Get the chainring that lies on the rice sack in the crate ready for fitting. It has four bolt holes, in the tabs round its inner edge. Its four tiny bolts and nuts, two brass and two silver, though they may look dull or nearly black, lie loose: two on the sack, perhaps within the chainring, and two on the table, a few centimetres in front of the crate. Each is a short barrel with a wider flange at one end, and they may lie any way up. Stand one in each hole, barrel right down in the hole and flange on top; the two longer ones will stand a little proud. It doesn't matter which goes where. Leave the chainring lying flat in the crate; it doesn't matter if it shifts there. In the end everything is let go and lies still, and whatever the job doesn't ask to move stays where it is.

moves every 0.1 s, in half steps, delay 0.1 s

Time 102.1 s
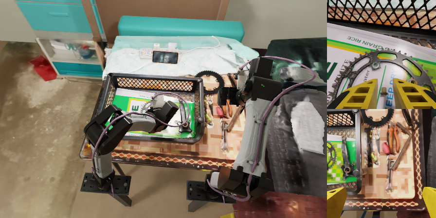C558 R572658355506587548600498490094 L496721387489557581599502512018

L502514496
hold
hold
hold
hold
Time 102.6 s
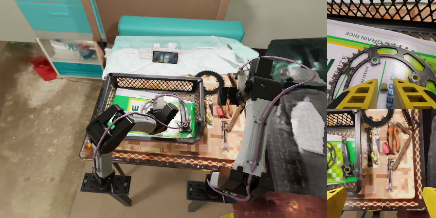C558 R572658355506587548600498490094 L496722387490557581599502511018

hold
L498506498
L498512496
L498518494
L498520494
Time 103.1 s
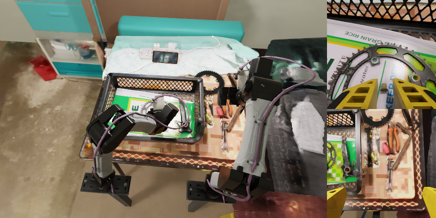C558 R572658355506587548600498490094 L496723387490557581599502511018

L500518496
L500510498
hold
hold
hold
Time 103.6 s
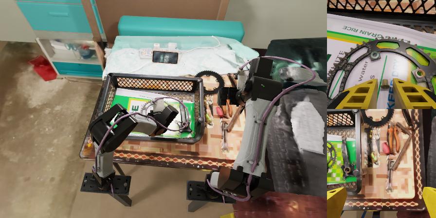C558 R572658355506587548600498490094 L496725386490557581599502511018

hold
hold
L498506498
L498510498
L498508498
L498506498
